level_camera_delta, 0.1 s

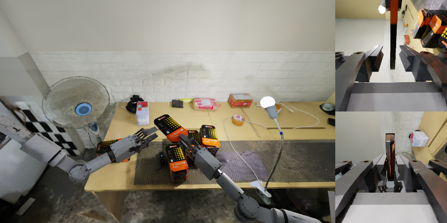R 71 550 437, -58 0 82, 0 100 0, 15. L -65 544 469, 80 0 60, 0 100 -1, 33. Base. Camera 920, 0 65 76, 100 0 0

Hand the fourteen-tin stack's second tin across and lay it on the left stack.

R500500500500500500485 L506504501500500500501 B500500500
